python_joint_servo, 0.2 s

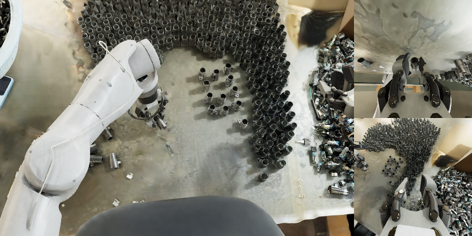R joints 69 -64 -122 -112 29 -24 -43, 472 -390 245, 80 34 -50, 40 -92 0, 32. L joints 2 -95 23 -26 -46 51 -72, 475 34 36, -27 -13 -96, 45 -89 -1, 19. Camera 181 -8 935, 31 -2 -95, -6 -100 0
right.servo_j([1.210, -1.121, -2.133, -1.955, 0.514, -0.421, -0.742])
right.gripper.move(0.032)
left.servo_j([0.041, -1.660, 0.407, -0.458, -0.796, 0.890, -1.255])
left.gripper.move(0.019)

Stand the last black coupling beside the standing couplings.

right.gripper.move(0.031)
left.servo_j([-0.024, -1.605, 0.386, -0.574, -0.803, 0.938, -1.247])
left.gripper.move(0.000)
